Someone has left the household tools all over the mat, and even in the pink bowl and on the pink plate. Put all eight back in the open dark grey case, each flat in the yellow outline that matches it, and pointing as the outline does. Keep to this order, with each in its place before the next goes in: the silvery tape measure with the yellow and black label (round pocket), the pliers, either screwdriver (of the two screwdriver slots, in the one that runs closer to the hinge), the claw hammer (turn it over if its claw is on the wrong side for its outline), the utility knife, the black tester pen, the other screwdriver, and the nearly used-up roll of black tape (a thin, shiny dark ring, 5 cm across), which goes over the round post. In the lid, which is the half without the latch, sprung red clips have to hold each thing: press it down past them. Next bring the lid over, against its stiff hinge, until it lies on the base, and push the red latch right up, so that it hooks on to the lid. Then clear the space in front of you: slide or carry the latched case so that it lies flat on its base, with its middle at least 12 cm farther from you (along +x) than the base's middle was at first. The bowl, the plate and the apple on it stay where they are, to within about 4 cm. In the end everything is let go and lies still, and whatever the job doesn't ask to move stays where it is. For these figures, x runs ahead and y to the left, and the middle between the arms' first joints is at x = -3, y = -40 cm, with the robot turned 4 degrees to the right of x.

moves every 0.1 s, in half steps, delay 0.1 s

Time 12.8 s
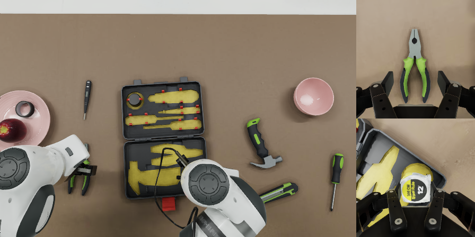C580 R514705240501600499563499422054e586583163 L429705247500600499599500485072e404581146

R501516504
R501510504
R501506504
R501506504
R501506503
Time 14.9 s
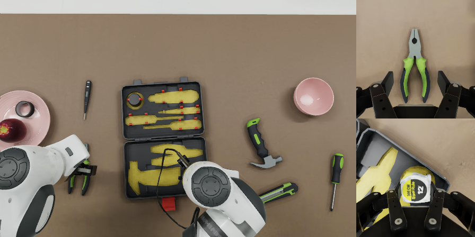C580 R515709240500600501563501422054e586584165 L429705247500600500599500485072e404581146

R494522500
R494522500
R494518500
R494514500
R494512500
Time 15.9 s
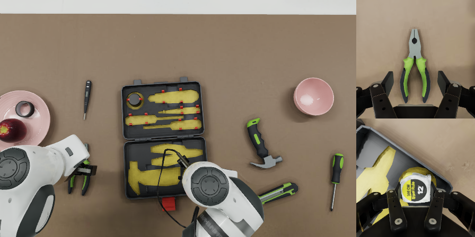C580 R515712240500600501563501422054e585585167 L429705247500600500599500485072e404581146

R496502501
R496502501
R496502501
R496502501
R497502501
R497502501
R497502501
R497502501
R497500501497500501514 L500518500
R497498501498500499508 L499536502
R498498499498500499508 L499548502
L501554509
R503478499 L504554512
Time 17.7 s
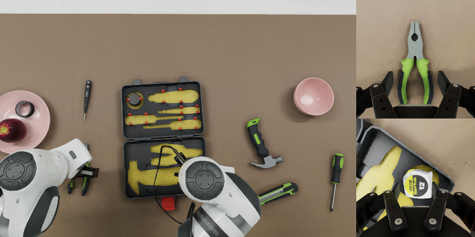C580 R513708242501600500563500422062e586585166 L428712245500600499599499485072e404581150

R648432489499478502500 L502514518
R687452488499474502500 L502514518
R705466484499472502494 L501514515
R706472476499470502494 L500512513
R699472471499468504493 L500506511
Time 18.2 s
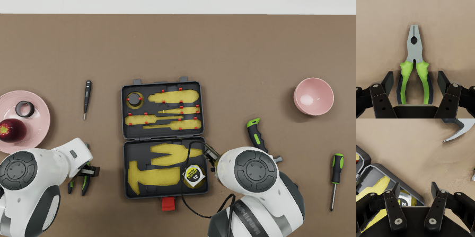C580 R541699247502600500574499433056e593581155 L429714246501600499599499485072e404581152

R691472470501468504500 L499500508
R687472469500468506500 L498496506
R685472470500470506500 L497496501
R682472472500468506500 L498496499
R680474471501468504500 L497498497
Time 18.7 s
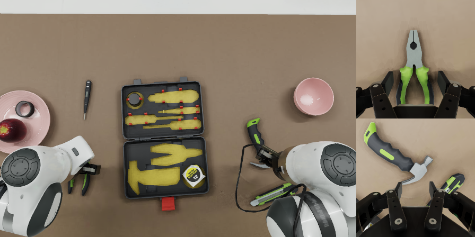C580 R576697249501600499585499448054e600579146 L429715248500600500599500484072e405581154

R680474473501468503500 L499498497
R678476472501466503500 L499498497
R673476473501466503500 L499498497
R669476473501466503500 L499498497
R649484475501470504500 L499498497
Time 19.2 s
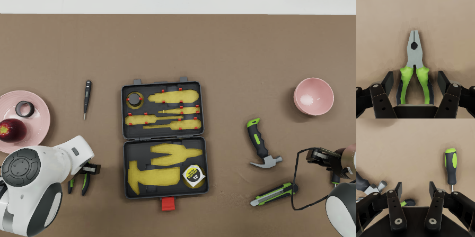C580 R608696250501600500593498463054e604579143 L429715248500600500599500485072e405581154

R631490479501472504500 L499498497
R583512483501480504500 L499498497
R541534485501486503500
R512544489499490502500
R500548489499492502500
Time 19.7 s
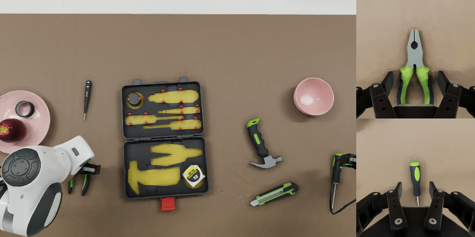C580 R628698249501600500596499473054e607579144 L429715247500600499599500485072e405581154

R498534487501492503500
R496516486501492503500
R495502483503494503500
R495494483503494503500
R495492483503494503500
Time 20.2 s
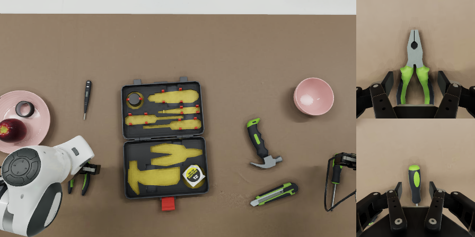C580 R628704250501600499596498474054e607579149 L429715247500600499599500485072e405581154

R496492482503494503500
R496492482503494503500
R495492483
R496490486
R497490490
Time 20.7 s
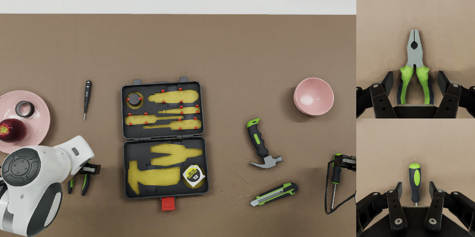C580 R628704248501600499597499477054e607579148 L429714247500600499599500485072e405581154

R498494495
hold
hold
R499504504
R501504504
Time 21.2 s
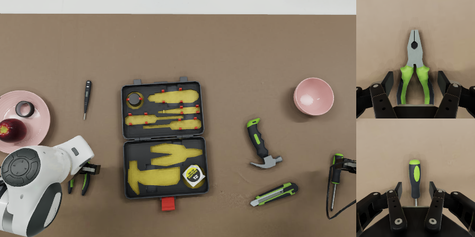C580 R628702247500600500597500477054e607579144 L429714247500600499599500485072e405581153

R501504504
R501504504
R501504504
R501504504
R501504504
R501504504
R501504504 L499502497500500500460
R501504504 L499502497500500500460
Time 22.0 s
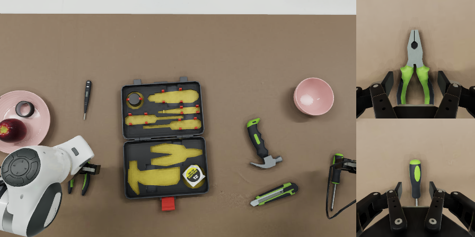C580 R627702247500600500597500477054e607579145 L429714247500600499599500485072e405581153

R502502505 L499502497500500500460
R501500504 L501502498500500500460
R501498504 L501500498500500500460
R501498504 L501500498500500500460
hold
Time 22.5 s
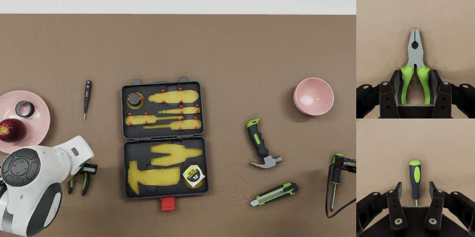C580 R628703247500600500597500477054e607579145 L429714247500600499599500485055e405581153

hold
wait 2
L501482498
L501464498
L508430501502504501490
L519398507503508499490
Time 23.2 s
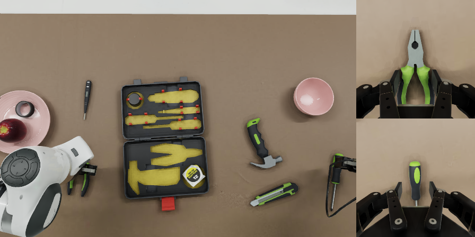C580 R628703248500600500597500477054e607579146 L428712246499600499599501485055e405581151

L559400514503528499490
L595414519501548496490
L640444524499570496490
L670468529498582495490
L685482534496590494490
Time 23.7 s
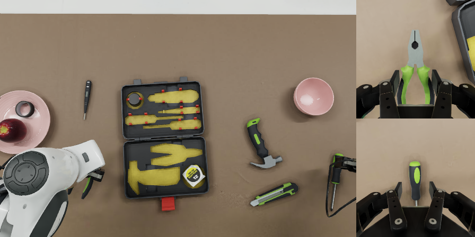C580 R628703248500600500597500477054e607579146 L440698247497600502593503463055e406581145

L691490543495594496490
L689494548492596497490
L687496552492596497490
L689496553492596497490
L689498553494596498490
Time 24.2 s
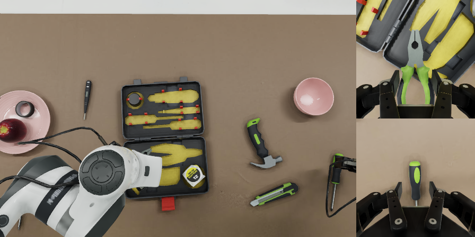C580 R628703248500600500597500477054e607579146 L476693250498600502552503415055e412584158

L675504550494588498490
L662510547494580498490
L616534539494556498490
L576556536494536498490
L541560527494520498490
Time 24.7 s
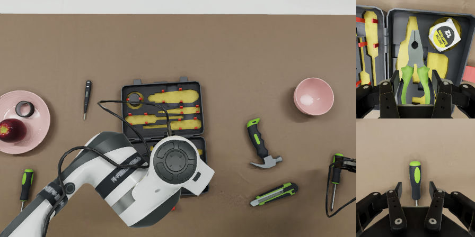C580 R628703247500600500597500477054e607579146 L500695254499600502512502401055e419590172

L525552524494512498490
L522538523497508497490
L521528524499508496490
L521526524501508496490
L520528522501508496490
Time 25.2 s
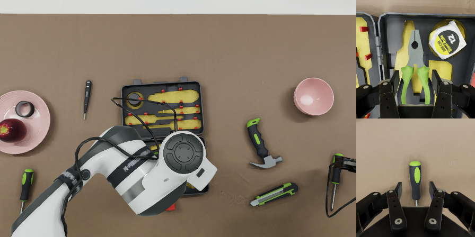C580 R628703247500600500597500477054e607579146 L501701254498600500509500400055e421593178

L518532521501506496490
L519534519499506496490
L517536519499506496490
L517536519501506496490
L515536518501506496490
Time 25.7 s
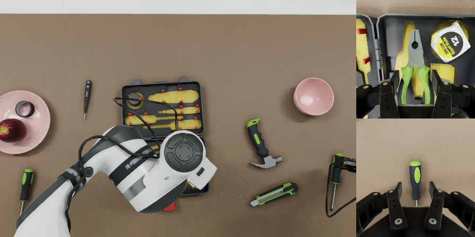C580 R628703247500600500597500477054e607579146 L502704254498600499509500400055e421594179

L513536517501506496490
L513530517
L513524517
L513520517
L511518517
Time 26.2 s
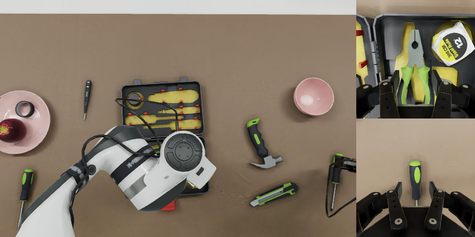C580 R628703247500600500597500477054e607579146 L502707255499600499508499400055e421595180

L511516517
L510516514
L509512510
L510504508
L509498505
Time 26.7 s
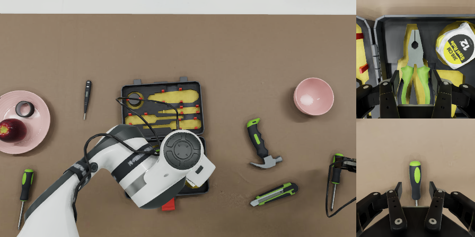C580 R628703248500600500597500477054e607579146 L503710256500600500506500400055e422596181

L505494504
L501494503
L498498499
L496500499
L495500496
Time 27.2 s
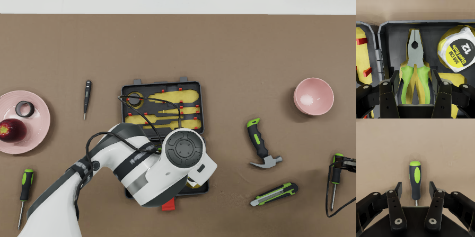C580 R628703247500600500597500477054e607579146 L504709257501600500506500400055e423596182

L495500496
L497500497
L497500497
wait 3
L500502500
L500506500
L500510500
L500512500
L500514500
L500516500
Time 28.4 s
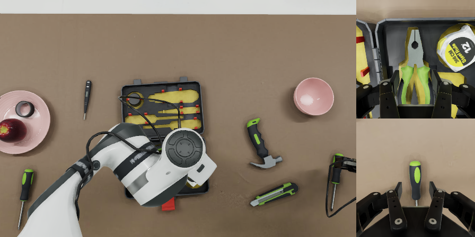C580 R628703247500600500597500477054e607579146 L503710256500600499506499400055e423596182

L501516503
L501516503
L503516503
L503518503
L503516503
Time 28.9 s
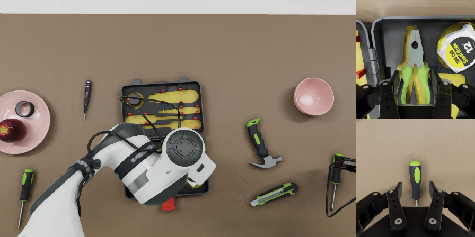C580 R628703247500600500597500477054e607579146 L503711256499600499506499400055e423597183

L503516503
L503516503
L503516503
L503516503
L503516503
L503516503
L503516503
L503516503
L503516503
L503516503
L503516503
L503516503
L503504503
L503490503
L503478503
L503464503
L503450503502498507490
L499440502499498515490
L497436497499498521490
L499436497500496523490
L501454498500494517490
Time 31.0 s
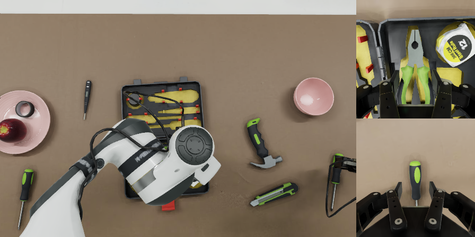C580 R628703247500600500597500477054e607579146 L503704257492600499504499400055e424597182

L503472499500494511490
L502486501501494504490
L499494502499494502490
L499494502499494502490
L500492500
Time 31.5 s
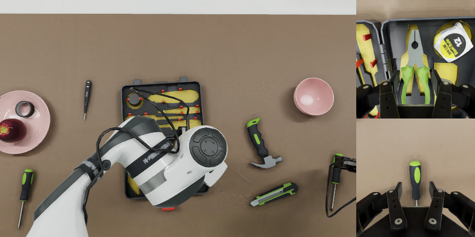C580 R628703247500600500597500477054e607579146 L503702257488599499504500400055e425597182

L503490499
L503492499
L503494499
hold
hold
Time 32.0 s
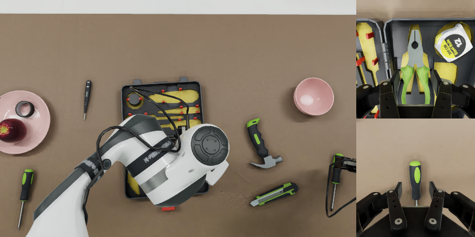C580 R628703247500600500597500477054e607579146 L503701257488599499507500400055e426597182

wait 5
L501504498500500494490
L501510498501500485490
L501516498501500479490
L498520495501500475490
L492518487497502478490
L489514483497502484490
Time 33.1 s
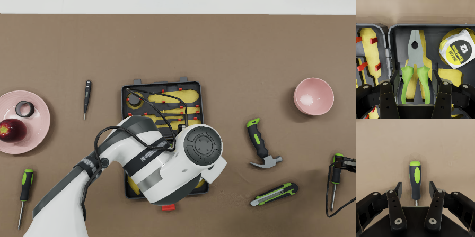C580 R628703247500600500597500477054e607579146 L505704259494600501507502400055e425597182

L490508481498504489490
L492506480497504490490
L494506481497504490490
L493506483496504492490
L493508485496502492490
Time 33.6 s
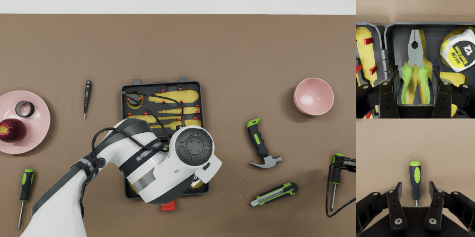C580 R628703248500600500597500477054e607579146 L504707258496600501507501400055e424597183

L494510487496502492490
L495508490497502490490
L494506492499502491490
L494502492499502491490
L494500492498502493490
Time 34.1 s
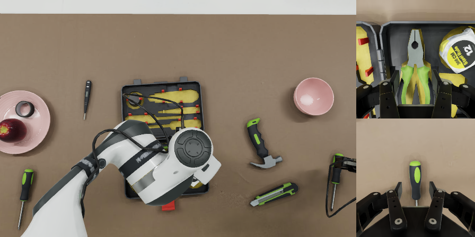C580 R628703247500600500597500477054e607579146 L504709258497600501507501400055e424597183

L494498492496502492490
L494498494498502493490
L494498492498502493490
L494496492
L494492492
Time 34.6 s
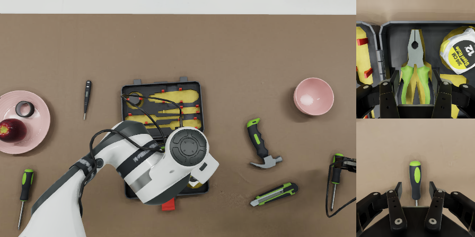C580 R628703247500600500597500477054e607579146 L504710258499600500507500400055e423597183

L496492492
L499494496
hold
hold
L504504501
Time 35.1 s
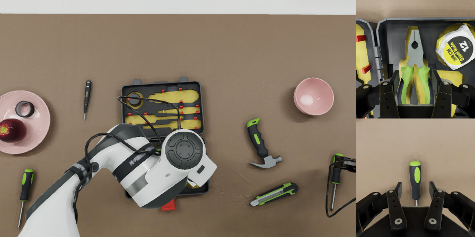C580 R628703247500600500597500477054e607579146 L503708256500600500506500400055e422596181

L503504503
L503504503
L503502503
L503502503
L503502503
L503502503
L503502503
L503506503
L503510503
L503512503
L503512503
L501512503
L501512503
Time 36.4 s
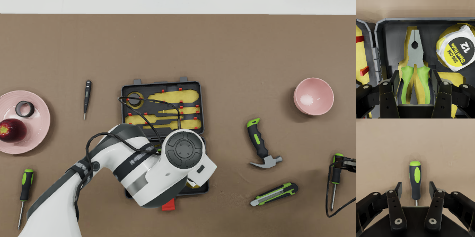C580 R628703247500600500597500477054e607579146 L503710256500600500506500400055e423596182

L501512503
L499512504
L499512504
L499514504
L499514504
